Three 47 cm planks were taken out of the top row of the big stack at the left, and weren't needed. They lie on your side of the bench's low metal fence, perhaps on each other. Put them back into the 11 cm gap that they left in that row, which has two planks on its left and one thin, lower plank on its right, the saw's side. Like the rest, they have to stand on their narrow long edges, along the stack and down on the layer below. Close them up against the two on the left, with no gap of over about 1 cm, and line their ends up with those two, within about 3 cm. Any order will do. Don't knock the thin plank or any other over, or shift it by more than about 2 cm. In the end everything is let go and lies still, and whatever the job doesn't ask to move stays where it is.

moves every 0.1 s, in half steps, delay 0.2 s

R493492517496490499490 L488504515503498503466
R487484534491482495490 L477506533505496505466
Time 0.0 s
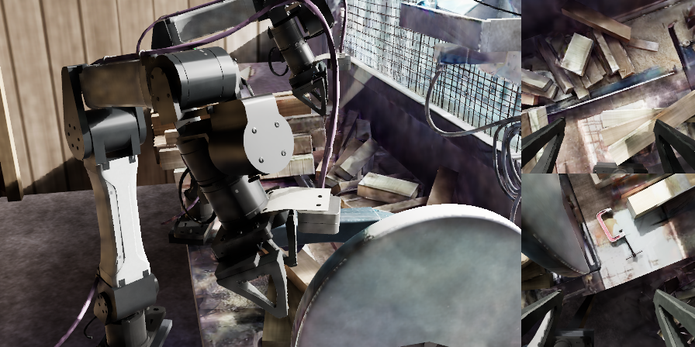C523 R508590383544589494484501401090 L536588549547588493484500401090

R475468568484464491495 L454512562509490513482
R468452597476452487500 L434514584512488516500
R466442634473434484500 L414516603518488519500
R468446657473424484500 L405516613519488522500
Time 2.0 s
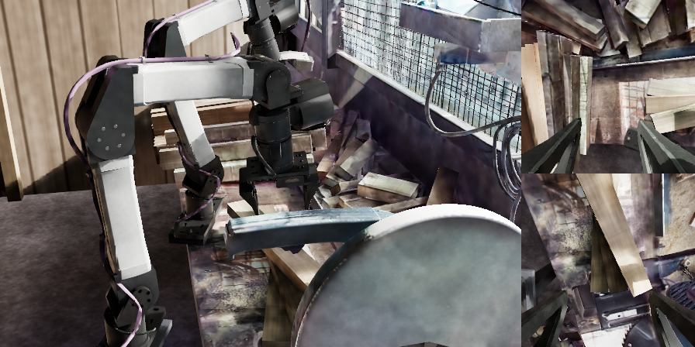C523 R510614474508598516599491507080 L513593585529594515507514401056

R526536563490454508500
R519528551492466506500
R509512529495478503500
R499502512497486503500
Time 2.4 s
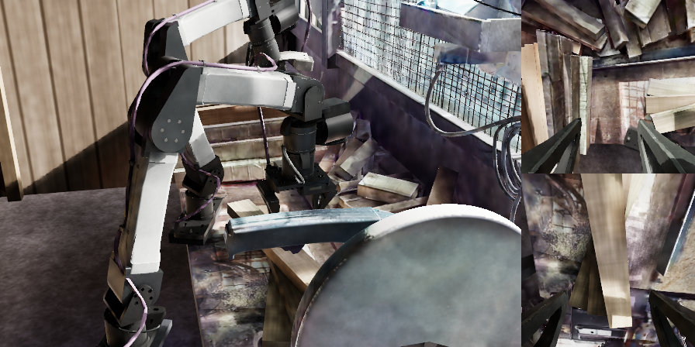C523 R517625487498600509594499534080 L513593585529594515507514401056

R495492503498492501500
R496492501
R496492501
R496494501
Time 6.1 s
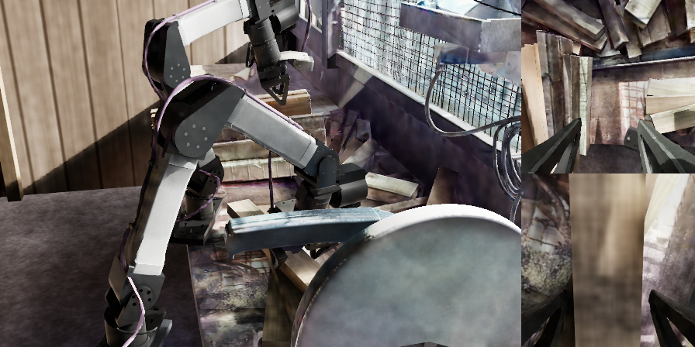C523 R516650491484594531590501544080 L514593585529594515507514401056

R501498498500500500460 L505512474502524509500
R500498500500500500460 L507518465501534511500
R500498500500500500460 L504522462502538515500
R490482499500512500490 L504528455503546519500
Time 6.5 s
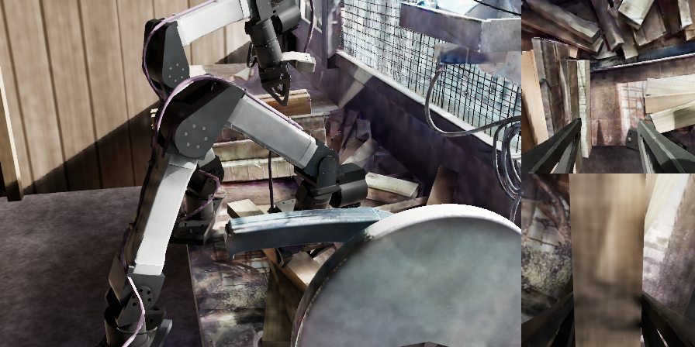C523 R516650491484594531590501544057 L515593582530594514499515401056

R480466499500524500490 L503530451502550521500
R465438513505542495490 L501534449504552524500
R462412533514556487490 L499534450504552524500
R482406597536552458490 L499532450506552524500
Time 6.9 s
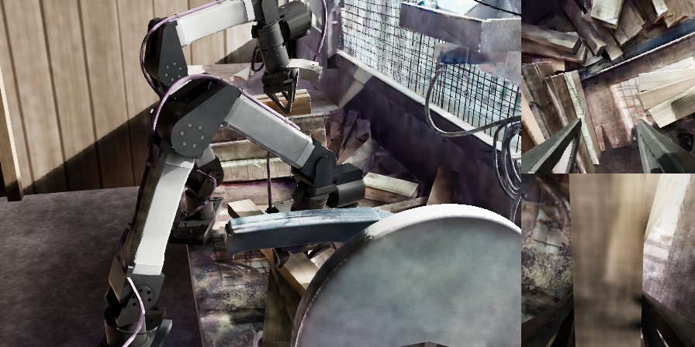C523 R514649490484594530592503539057 L518595575527596508475515404056

R502412652555544434490 L499532452506554522500
R539430662554526415490 L499532452506554522500
R572432648546514407490 L498534454506554524500
R614420622538508398490 L499534452508554525500
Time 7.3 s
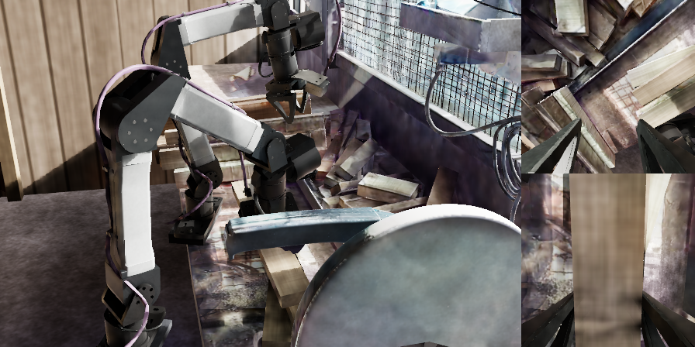C523 R504641499505592539596485523057 L521599566521598502449513415056

R637402606534502391490 L499534450508554525500
R646388597533498387490 L498534448508550523500
R641386592531494386490 L497534449507548521500
R622382585537494386490 L497534451507542519500
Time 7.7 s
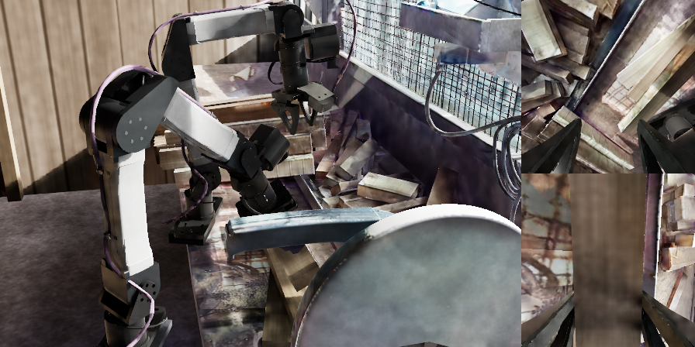C523 R512640511537581546583449522057 L525603557513599499426509434056

R607370579545494382490 L498534454508538517500
R585360571553494382490 L499534456507534514500
R571348567561494382490 L499534458507528514500
R554350560566494387490 L496530468507522512500
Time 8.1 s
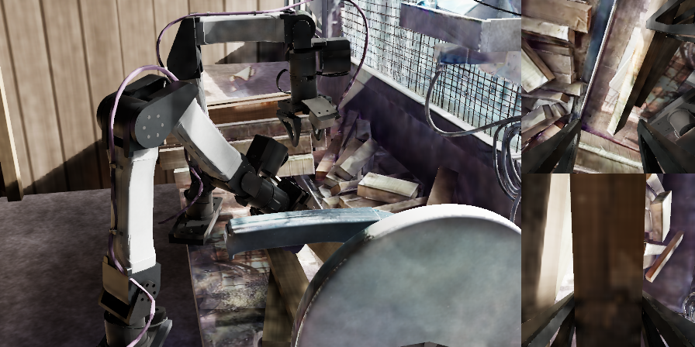C523 R524640517561561551556422527057 L526608547506600498412505452056

R542358551566494394490 L495526474507518512500
R533382540560494408490 L491518489506512510500
R525406532552496423490 L488512499506506508500
R518402524548498436490 L486508507504504507500
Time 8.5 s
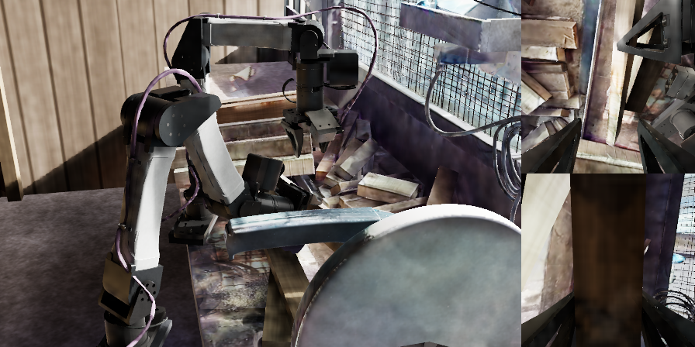C523 R529640521570541558534409524057 L528611541503600498407502462056

R513388520545500448490 L486508507504502507500
R514368518547502457490 L486508507506502508500
R514372518543502464490 L486508507506502508500
R510386515539502469490 L486506507505502505500
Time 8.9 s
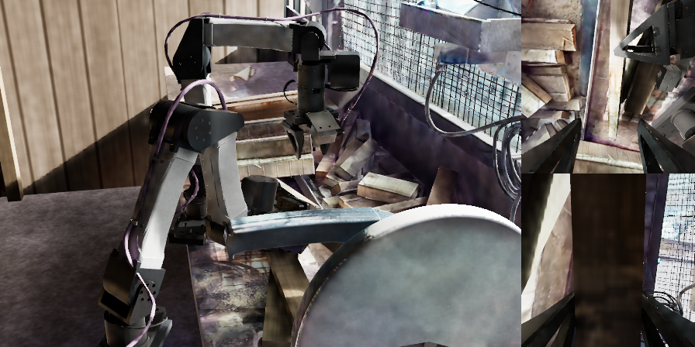C523 R531643523574526562516403520057 L528612540502600499407501464056

R511394513536502473490 L488504505503502505500
R509396513536502473490 L491502504
R509398513536502473490 L493498502
R509404513533502476490 L496498501
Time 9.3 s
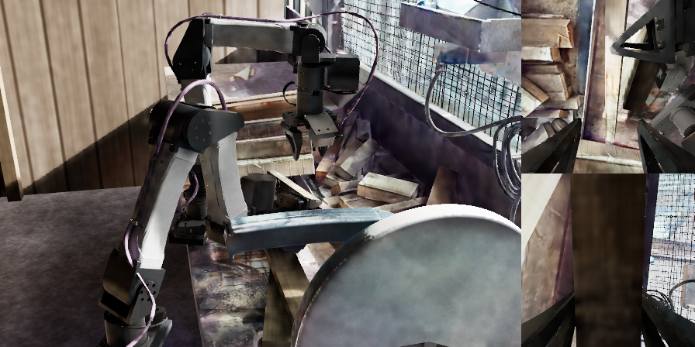C523 R531641524574522563513403518057 L527613540500600500407500464056

R507414512531502477490
R506426510528500483490
R506436508523500483490
R505450503518500486490
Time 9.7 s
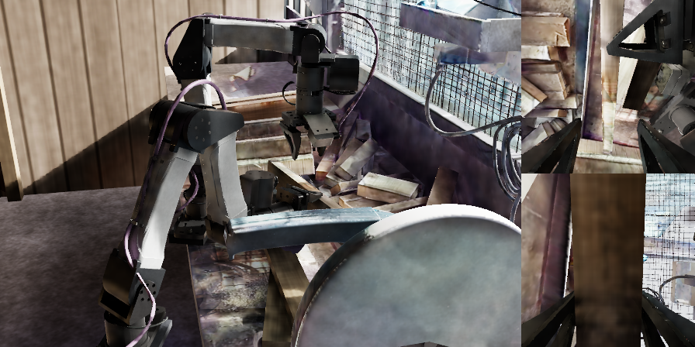C523 R532636525575515564509401513057 L526613541499600501406499465056

R504462501513500491490
R502476501508500494490
R500488500
R500494500
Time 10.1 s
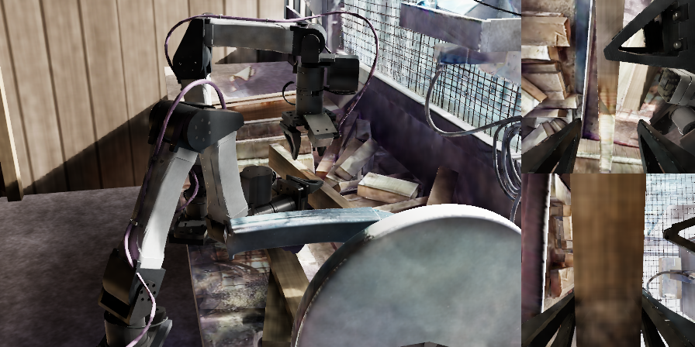C523 R533629526576504565503400504057 L526613541499600501406499465056

hold
hold
hold
L504512499501502498494
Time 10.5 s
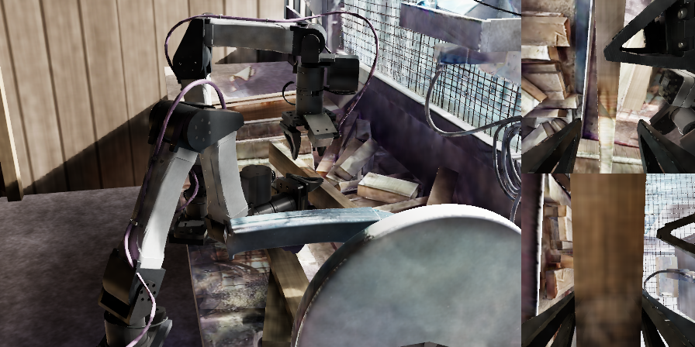C523 R533628526576503565502400502057 L526613541499600501406499465056

L511524499499502496494
L515542500499504496500
L521552499498506491500
L516550500498506493500
L513544499499504496500
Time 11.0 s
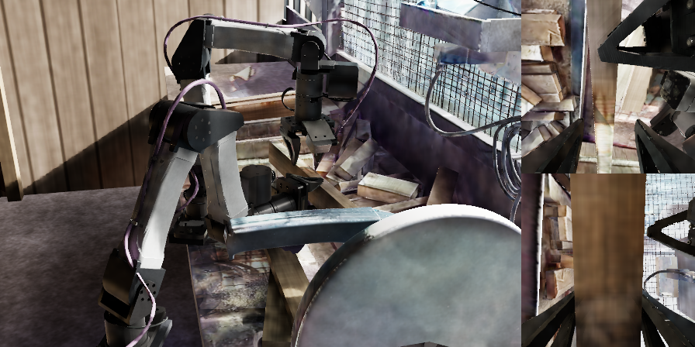C523 R533628526576503565502400502057 L525617541498600501406498466051

L515524498498502493500
L515510498498502493500
L515502500498500493500
L513500499
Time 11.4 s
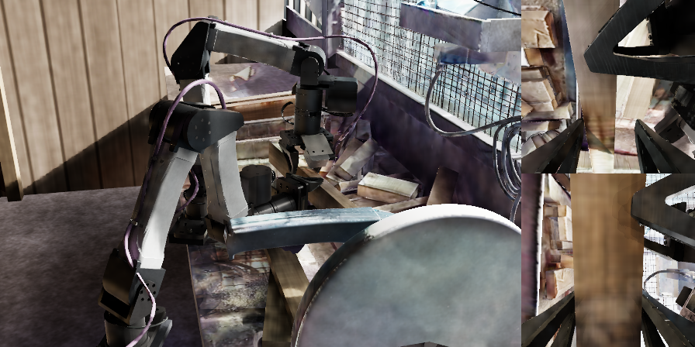C523 R533628526576503565502400502057 L525624541497600501405497468051

L509500498
L508500500
L506500500
hold
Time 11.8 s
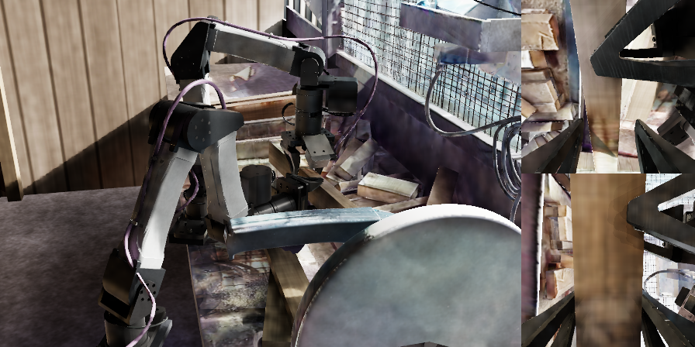C523 R533628526576503565502400502057 L526624541499600501405499469051

hold
hold
hold
hold
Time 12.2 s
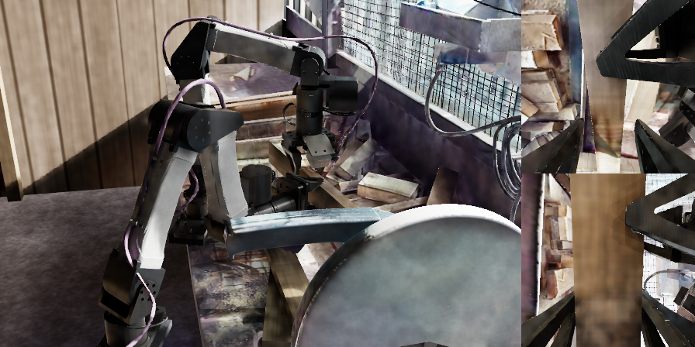C523 R533628526576503565502400502057 L527624541500600501405500469051

L498500499500500500460
L498500499500500500460
L498500499500500500468
L498500499499500502475
L498500499499500502475
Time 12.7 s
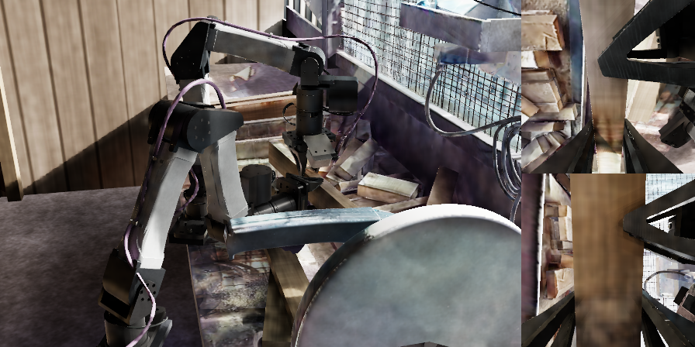C523 R533628526576503565502400503057 L527624541500600500405500468026

L498500499499500502475
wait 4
R501500498500500500526
R501500498500500500526
R500502500500500500523
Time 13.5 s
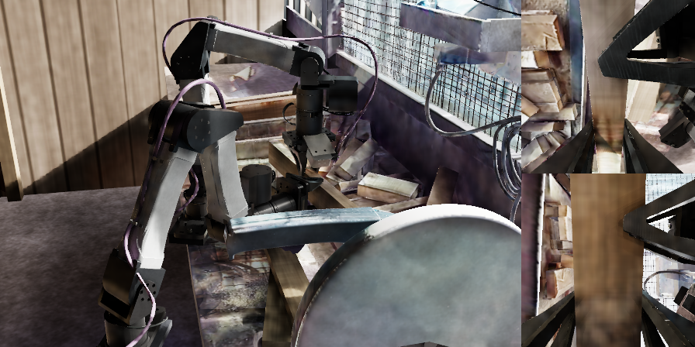C523 R533628526576503565502400503058 L527624541500600500405500468026

R499524498495500505500
R499524498495500505500
R499524498495500505500
R485520486
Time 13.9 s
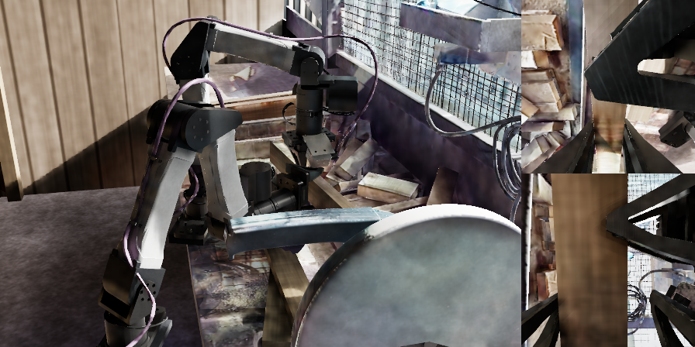C523 R533625526576500565499400500082 L527624541500600500405500469025

R472516474497502503500
R448532447489504518500
R433546428480508534500 L504500501
R435572420464514563500 L502484517503496495490
R447600421450518586500 L499472535505492495490
R454616423440520600500 L487446565506484493490
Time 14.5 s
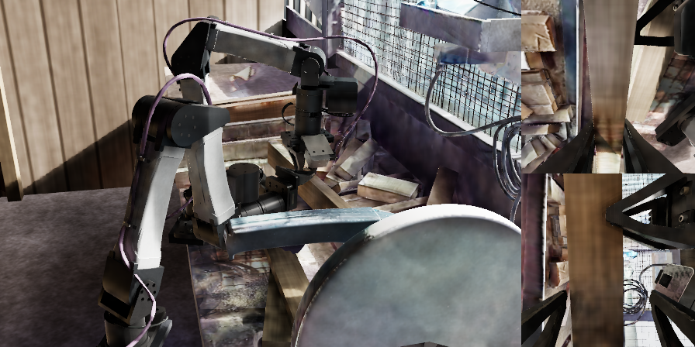C523 R526624519577504564505400501082 L525624540497600499405497469025

R451638420433520610500 L476422589506478491490
R448632416432522614500 L462408616509468484490
R442610408433522617500 L447404633511462482490
R438590400435524617500 L434418646511458482490
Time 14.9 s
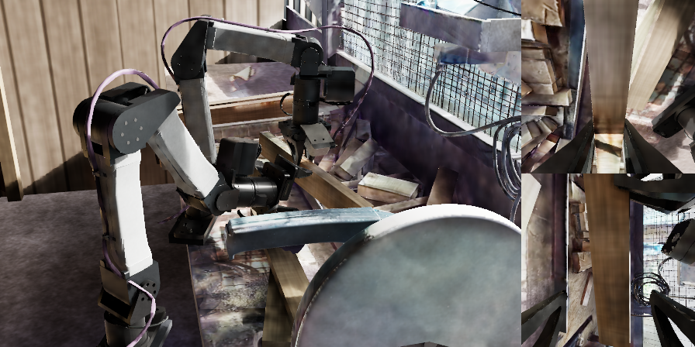C523 R522623514575532558533406510082 L524619551498600500410498457025

R431580396437522620500 L429432649512456485490
R421580394436522622500 L424448649513454483490
R413580392437520624500 L426454650513454483490
R410586395438518622500 L426460652515452481490
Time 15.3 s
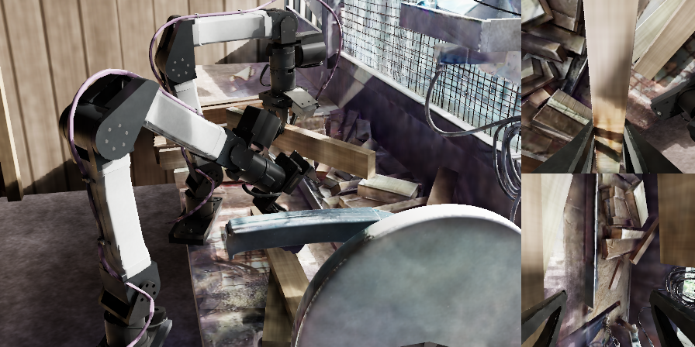C523 R522623509562564545564426518082 L514608575505600504427507432025

R404588397439516618500 L430462653516452479490
R403580405445514605500 L432474653516452479490
R407562417452510593500 L434482658515450481490
R418550428461508576500 L434488660515450481490
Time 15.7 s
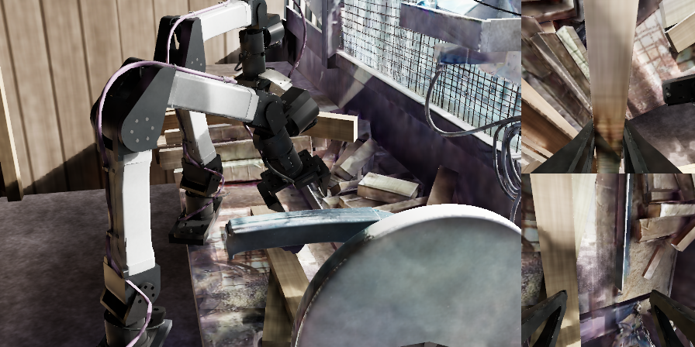C523 R522625502533591527590461521082 L497603599507599511456513411025

R430540438466508565500 L434488660517448482490
R441536451474504549500 L439494643517454484490
R448534461479502538500 L445498626516460488490
R450532464483502533500 L459498599513470489490
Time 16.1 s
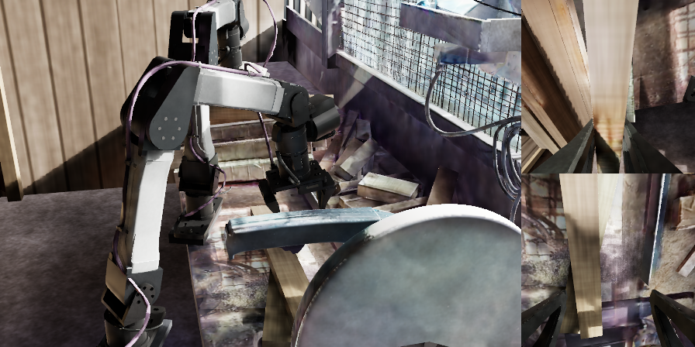C523 R520627497512598516597485519082 L482605622507599514487515402025

R451530466483500531500 L470496581513476491490
R453530467484500529500 L487490555513484491490
R453530467482500528500 L501482535513492491490
R453530467482500528500 L508478525513496491490
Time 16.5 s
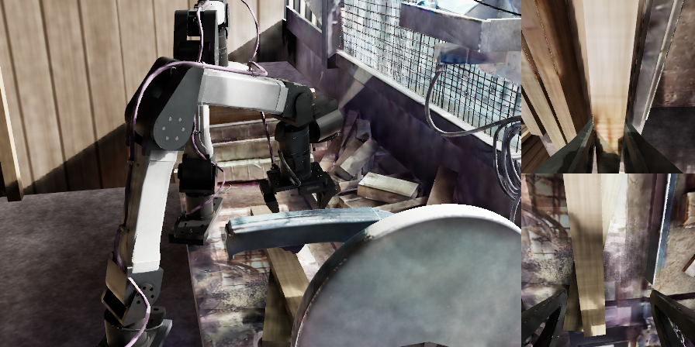C523 R519628496509598515598488519082 L473608635505599515503515401025

R453530467482500528500 L509478521513498491490
R456528470484500527500 L509480521512498493490
R462518473486500521500 L507482521512496493490
R469510477490500516500 L505482518512498495490
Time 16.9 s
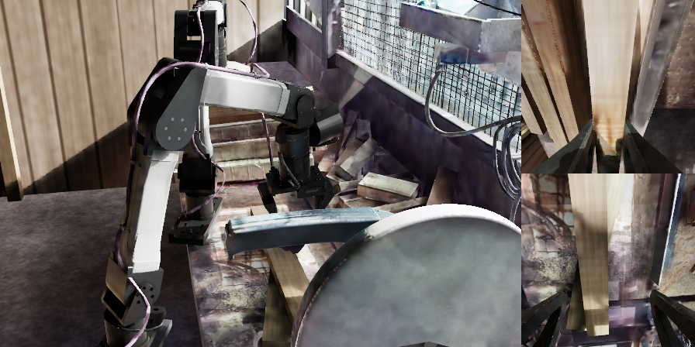C523 R517630496505599512598492519082 L473608637506599516505516401025

R478504484493500511500 L504486516509498496490
R485502488496500507500 L501490511507498498490
R491502494 L501494504
R495502497 L499496502
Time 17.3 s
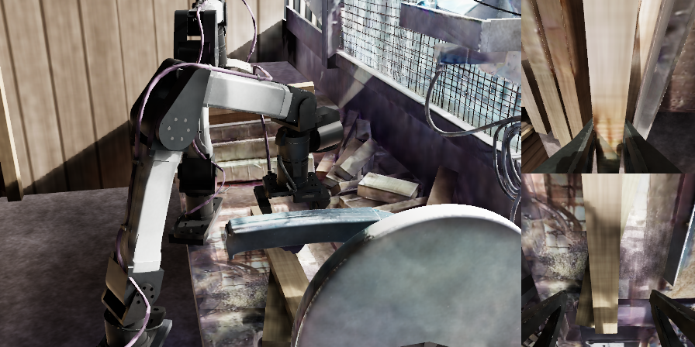C523 R515631494500600509598499519082 L474607638508598519506519402025

hold
hold
hold
hold
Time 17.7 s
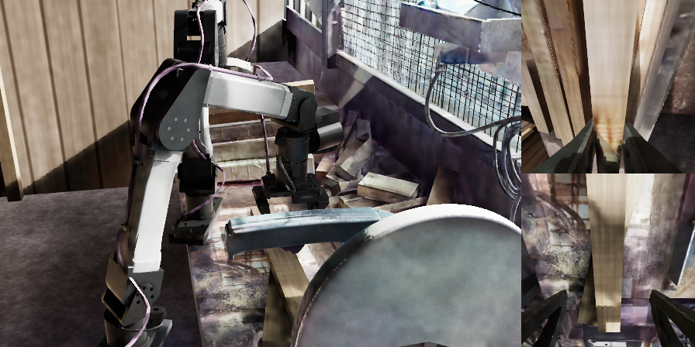C523 R514631493498600508598501519082 L474606639508597521507520402025

hold
hold
hold
hold
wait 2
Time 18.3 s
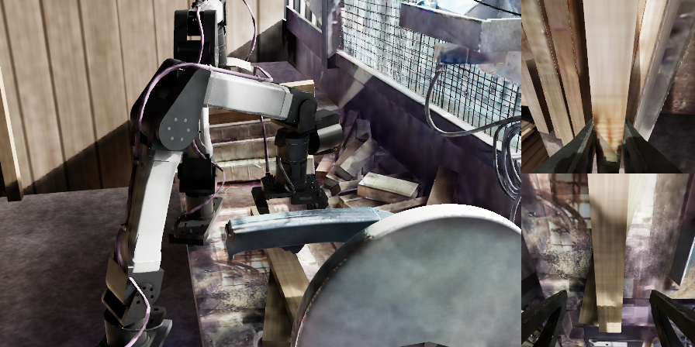C523 R513631492497600508598502519082 L474606639508597521507520402025

R504508507511498499500 L498496514
R508518515523498500500 L495494528
R513534520539496500500 L497508543
R522538527552494498500 L499536551500500500490
R524546525549494495500 L504566540
R526552526543494493500 L506576533
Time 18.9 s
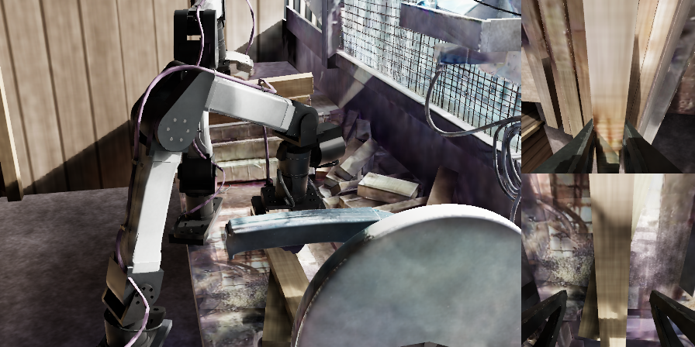C523 R512638492493598516598504518082 L473603643508596525508525403025

R521554522529494491500 L508578525
R519556515517496492500 L508578523494502500490
R513554512508496492500 L508574523
R510554509505498495500 L508570523
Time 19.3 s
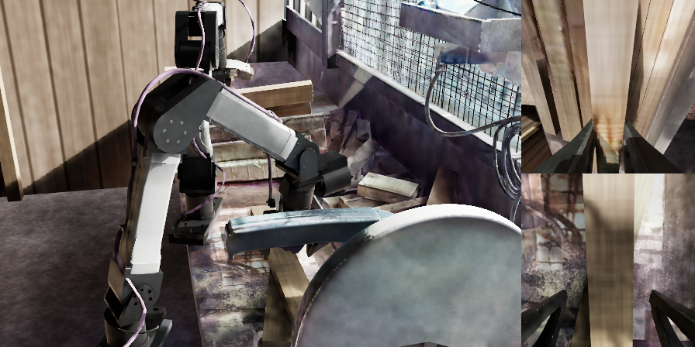C523 R513647492492595531598503517082 L473609646508596525508524403025

R505538505502498499500 L506562516
R503522503502498501500 L507556512494502500490
R503510505 L506552508493502502490
R501508502 L507548506493502502490
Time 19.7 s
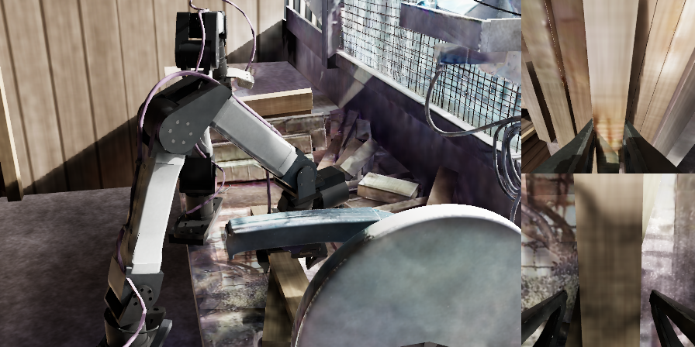C523 R513654492493594533598501518082 L474615648509597524508524403025

R501508502 L505546505493500502490
R499508502 L505540505493500502490
R499508502 L505536505493500502490
R499508502 L505536505493502502490
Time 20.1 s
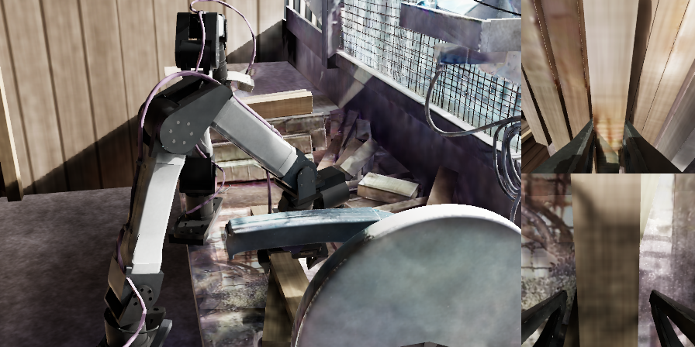C523 R513654493494594533598500518082 L474617648509597524508523403025

R499508502 L505536505493502502490
R500506500 L505534505493502502490
L505530505493500502490
L501520504
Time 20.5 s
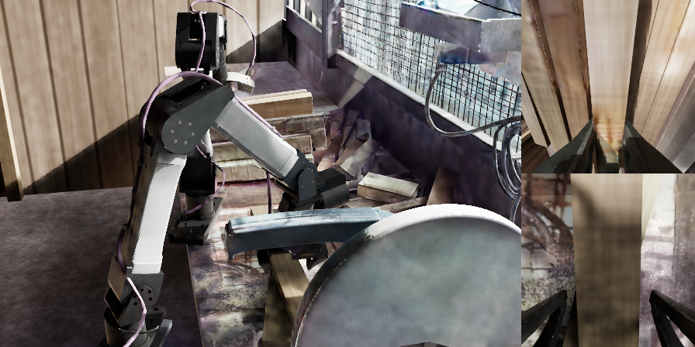C523 R513655493493594533598501519082 L474619648509597523508523403025

L499506502
hold
L496502501
L496502501
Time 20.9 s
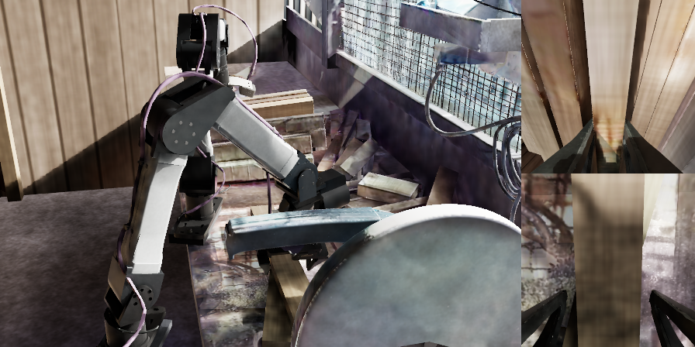C523 R513655493492594534598501519082 L475622648509597521508520402025

L496502501
hold
R502500501500500500460 L499502498501500502514
R500500500500500500460 L499502496501500502508
R500500500500500500460 L498494491499500502507
R500500500500500500460 L498486485
R500500500500500500460 L496468476496500499500
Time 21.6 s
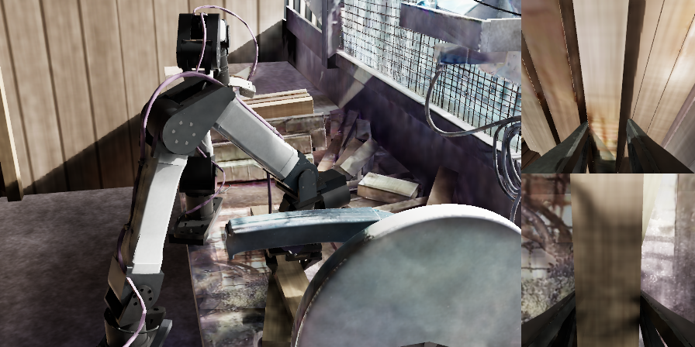C523 R513656493493594534598501519056 L475622649508597521507521402035

R500500500498500499460 L494450467494502498500
R500480500498500493490 L504422441492508500500
R502460501498502485490 L515404413489516501500
R517434528507504465490 L546408376489530503500
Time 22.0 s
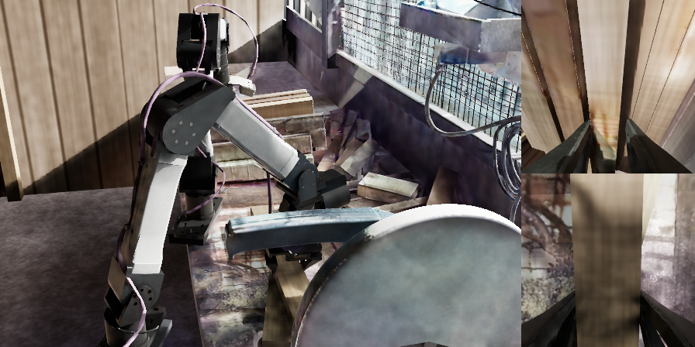C523 R513656493493594534598501519056 L474620649507597522507521403033

R535408553515506444490 L573422346488542507500
R564402608535502423490 L587446325485550510500
R593404654554500407490 L583468315480552511500
R596412642554498399490 L571488314477552515500
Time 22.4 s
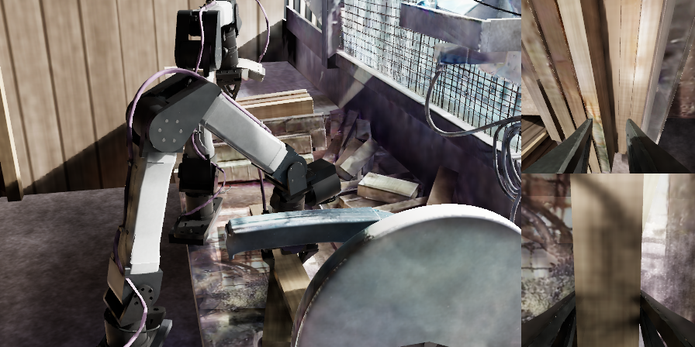C523 R513653493500595532598494519056 L481606640508597525497525403033

R590408618550500393490 L560498315477550515500
R582390586544500390490 L554506316479548515500
R582368574543500385490 L550510317481546516500
R581342569547500380490 L543516317481542516500
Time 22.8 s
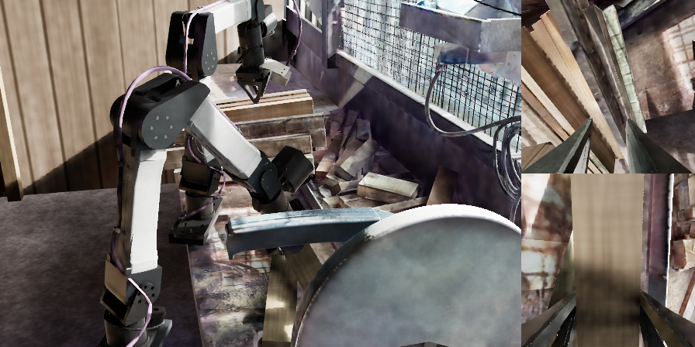C523 R518651510533582547586453522056 L501601612511598519462522410033

R580322571550500375490 L540520320483540516500
R574318570552500375490 L535524325485538517500
R565322565551500379490 L533524331487538517500
R555336556548500391490 L527526338487540517500
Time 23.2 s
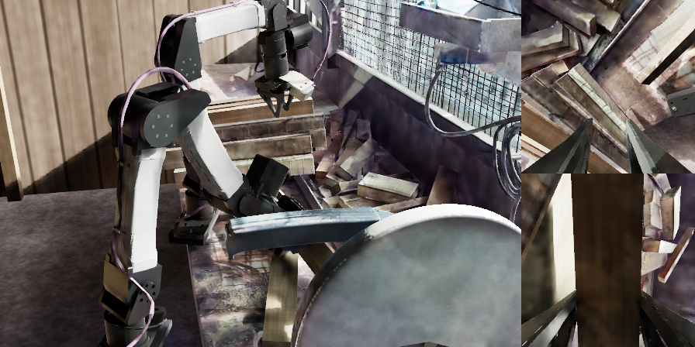C523 R523647515559558556558421521056 L515602584512598512435517426033

R545340549546500399490 L523530345488540520500
R536348543544500414490 L513540367489540524500
R530352535542502429490 L509546384491538527500
R523364529541502447490 L496540414494530523500
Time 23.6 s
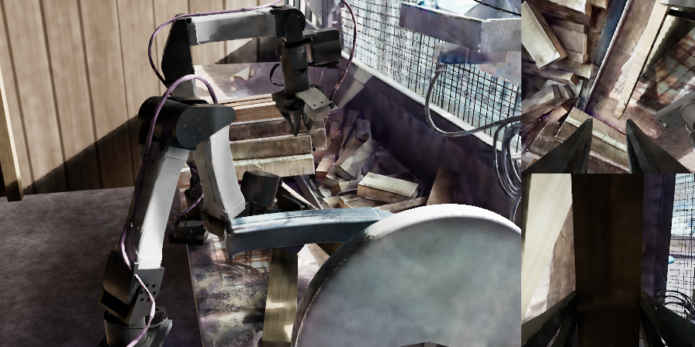C523 R529644521571532562525405519056 L525606556511599506416513448033

R520376524540504461490 L487534432494526523500
R515382521537504469490 L477520461493514519500
R514388518535504472490 L474512483493506517500
R514390518534504474490 L472506495494502515500
